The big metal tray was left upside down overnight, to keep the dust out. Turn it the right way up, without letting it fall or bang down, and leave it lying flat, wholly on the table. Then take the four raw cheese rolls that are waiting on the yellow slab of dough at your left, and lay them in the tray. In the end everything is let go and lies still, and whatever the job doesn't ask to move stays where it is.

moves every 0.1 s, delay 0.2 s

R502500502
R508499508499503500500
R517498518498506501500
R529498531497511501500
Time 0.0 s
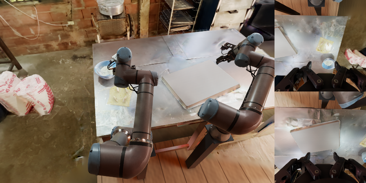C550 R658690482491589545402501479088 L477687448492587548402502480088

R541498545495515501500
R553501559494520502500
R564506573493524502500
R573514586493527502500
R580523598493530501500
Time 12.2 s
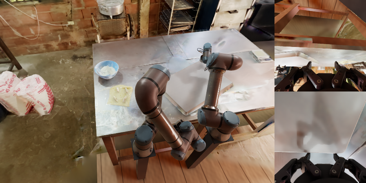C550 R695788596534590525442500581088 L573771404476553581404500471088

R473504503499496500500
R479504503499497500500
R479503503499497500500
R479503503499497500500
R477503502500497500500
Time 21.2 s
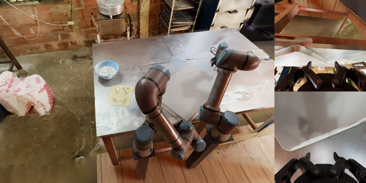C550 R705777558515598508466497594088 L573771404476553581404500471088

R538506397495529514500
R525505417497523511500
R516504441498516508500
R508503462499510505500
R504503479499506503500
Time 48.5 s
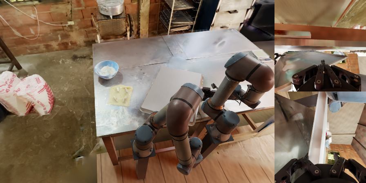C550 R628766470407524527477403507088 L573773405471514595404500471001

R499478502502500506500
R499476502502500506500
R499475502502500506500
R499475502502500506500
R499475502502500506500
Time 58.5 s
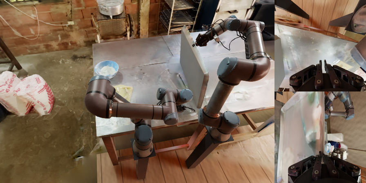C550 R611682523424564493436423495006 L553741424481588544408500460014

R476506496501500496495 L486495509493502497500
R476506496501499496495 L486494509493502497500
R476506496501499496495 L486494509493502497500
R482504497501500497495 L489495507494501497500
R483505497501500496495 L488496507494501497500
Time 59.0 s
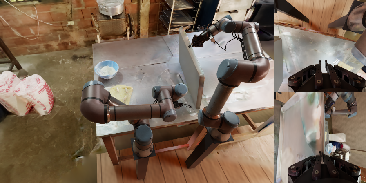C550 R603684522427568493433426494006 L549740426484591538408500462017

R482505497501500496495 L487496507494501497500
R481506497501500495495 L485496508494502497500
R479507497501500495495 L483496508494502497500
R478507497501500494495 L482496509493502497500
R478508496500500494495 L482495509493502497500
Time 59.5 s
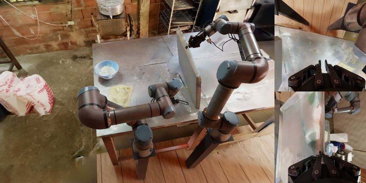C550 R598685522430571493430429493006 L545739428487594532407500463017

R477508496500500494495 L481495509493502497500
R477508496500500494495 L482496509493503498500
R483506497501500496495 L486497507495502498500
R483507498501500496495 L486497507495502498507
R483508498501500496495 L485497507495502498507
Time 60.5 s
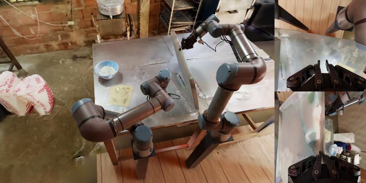C550 R585689520438578494422437493006 L535736433493598520406500467024

R479512497500500494495 L480497509494503498500
R484509499500500495495 L485498507496502499500
R485510499501500495495 L485498507496502499500
R484510499501500495495 L484498506497502499500
R483511498501500495495 L483498507496502499500
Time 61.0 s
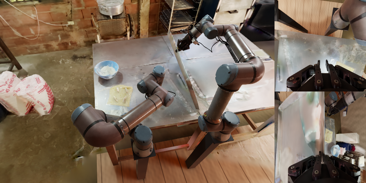C550 R579692519442581494419442492006 L529736435495599515405500470024

R482513498501500495495 L481499507496502499500
R481513498501500495495 L480499507496502499500
R480514498500500494495 L480499508496502499500
R480515498500500494495 L479499508496502499500
R480515498500500494494 L479498508496502499500
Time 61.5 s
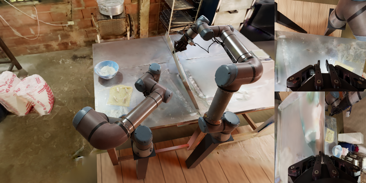C550 R573695519446584495416446492006 L523735437497599511404500472024

R485511499500500495494 L484499506497502499500
R485511499501500495494 L484499506498502499507
R485511499501500495494 L484500505498502499507
R484512498501500495494 L482500506498502499507
R482513498501500494494 L481500506498502499507
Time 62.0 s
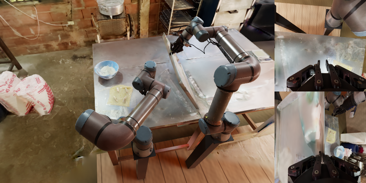C550 R567699518451587495413451491006 L518735439498600507403500474024

R482514498501500494494 L480500506
R481514498501500494494 L480500506
R481514498501500494494 L480500506498502500500
R480514499501500494494 L479500507
R485510499500500495494 L484500505
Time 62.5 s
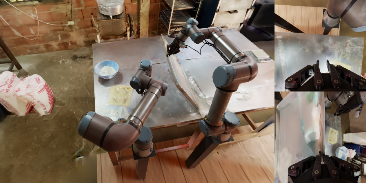C550 R562702517456590495411456491006 L512735441499600506403500476032

R485510499500500495494 L484500505499502500500
R485511499501500495494 L483500505
R484512499501500495494 L482500505499502499500
R483513499501500495494 L480501506
R482514499501499494494 L479501506498502499500
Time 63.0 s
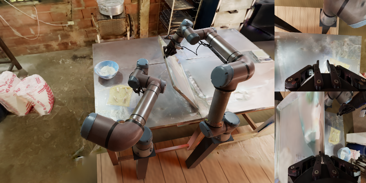C550 R557706516461592495408461491006 L507735442499600504403500477032

R481514499501499494494 L479501506
R481514499501499494494 L479501506498502500500
R481514499501500494494 L479501506
R486511499501500496494 L484500504
R486511499501500496494 L484500504499502500506
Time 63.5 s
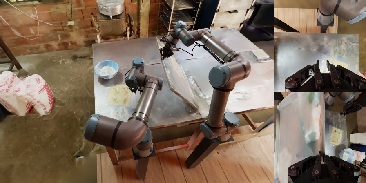C550 R551710516467594496406467490006 L500735444500600503402500479032

R486512499501500495494 L483500504499502500506
R485514499501500495494 L481501504499502500506
R484515499501500494494 L480501505499502500506
R483516499501500494494 L479501505
R483516499501500494494 L479501505
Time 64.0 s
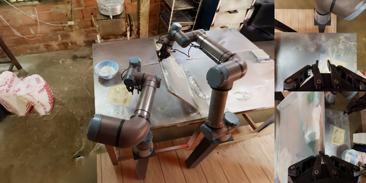C550 R546714515472596496405472490006 L495735445499600502402500481037

R482516499501500494494 L478501505499502499500
R482516499501500494494 L478501505
R487512500501500495494 L483501504
R487513500501500495494 L483501504
R488514500501500495494 L483501504
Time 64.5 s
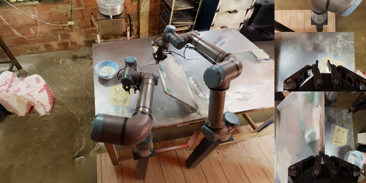C550 R541719515478598497403478490006 L489735446500600501401500483038

R487516499501500495494 L481501504499501500500
R487517499501500494494 L480501504
R486518499501499494494 L479501504
R486518499501499494494 L479502504
R486519499501499494494 L478502504500501500500
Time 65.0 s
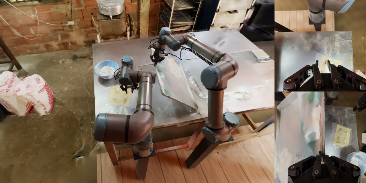C550 R537724514484599497402484490006 L483736447500600500401500484038

R485519499501500494494 L478502504
R489514500501500495494 L483501503
R489515500501500495494 L483501503500501500507
R490515500501500495494 L483502503500501500507
R489517500501500495494 L481502504500501500507
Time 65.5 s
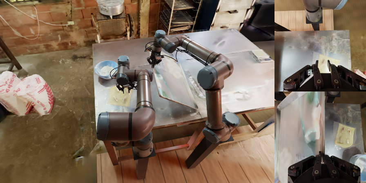C550 R533729514490599498401490489006 L477736448500600500401500485038

R489518500501500494494 L480503504500501500507
R488520500501500494494 L479503504
R488520499501500494494 L478503504
R488520499501500494494 L478503503
R488520499502500494494 L478503503500501500500
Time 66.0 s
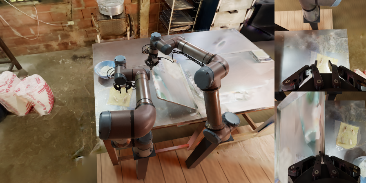C550 R529735513496600499401495489006 L472737449500600500401500486044

R491516500501500495494 L483502503
R491516500501500495494 L483502503
R491517500501500495494 L482503503
R491518500501500494494 L481503503
R490520500501500494494 L479504503
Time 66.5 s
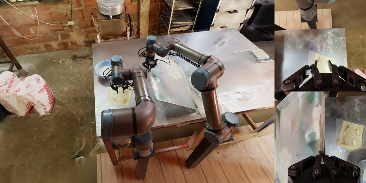C550 R526740513501600500401501489006 L466737450500600500401500486044

R490521500501500494494 L478504503500501500500
R490521500501500493494 L478504503
R490522500501500493494 L478504503
R490522500501500493494 L478504503
R493516500501500495494 L483503502
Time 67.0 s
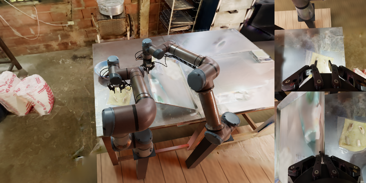C550 R523746513508600500401508489006 L460738451500600500401500487044

R493517500501500495494 L484503502500501500506
R494517500501500495494 L485503502500501500506
R493519500501500495494 L484504502500501500506
R493521500501500494494 L484504502500500500506
R493522500501500494494 L483504502
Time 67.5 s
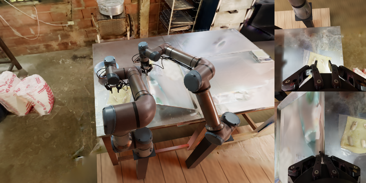C550 R520752512514599501402514489006 L455739451500600500401500488047

R493523500501500494494 L483504502
R493523500501500493494 L483504501
R493523500501500493494 L483504501
R495517500501500495494 L487503501
R495517500501499495494 L491502501
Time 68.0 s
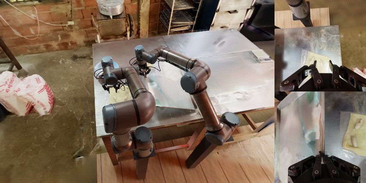C550 R518759512520598502403520489006 L450740452500600500401500488050

R496518500501499495494 L494501501
R495520501501500494494 L497501501
R495522501501500494494
R495523501501500494494
R495523501501500493494
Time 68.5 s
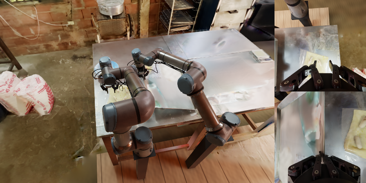C550 R516765512526597502404526489006 L447741452500600500401500488050

R496524501501500493494
R496524501501500493494
R497518500501500495494
R497518500501500495494
R498518500501500495494
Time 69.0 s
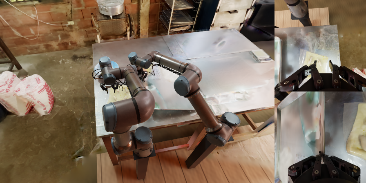C550 R515772512532595503406532489006 L447741452500600500401500488050

R498520501501500494494
R498522501501500494494
R498523501501500494494
R498524501501500493494
R498524501501500493494
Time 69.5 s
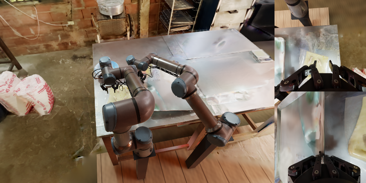C550 R514778512537593504408538490006 L447741452500600500401500488050

R498524501501500493494
R499518501501500495494
R499515501501500496494
R500512501501500497494
R500509501
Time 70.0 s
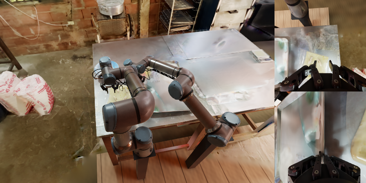C550 R513785512544590504411544490006 L447741452500600500401500488050

R500507501
R500505501
R500503501500500499494
R500502501500500499514
R500501501500500499511
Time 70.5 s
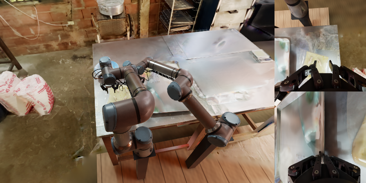C550 R513787512545589505412546490006 L447741452500600500401500488050

R501500501500499499511
R501500501500499499511
R498495500500500501528
R496492499499500503517
R494489498499500504519
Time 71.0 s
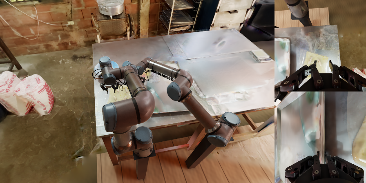C550 R513787512546589505412547490018 L447741452500600500401500488050

R493487498499500505519
R493484499500500506513
R494486500500500505500
R494487500500500505500
R494488500499500504500
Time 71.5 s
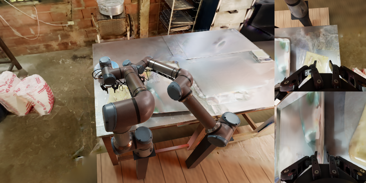C550 R511785511543590505411543489036 L447741452500600500401500488050

R495489499499500504500
R496489499499500504500
R496489500500501504500
R496490500500501503500
R497492500
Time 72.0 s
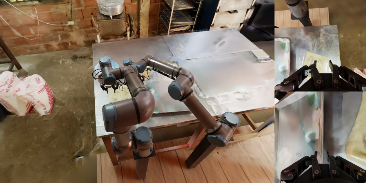C550 R509782511540592504409540489036 L447741452500600500401500488050

R497493500500500502500
R497492500
R497493500500500503500
R497492500
R497493500
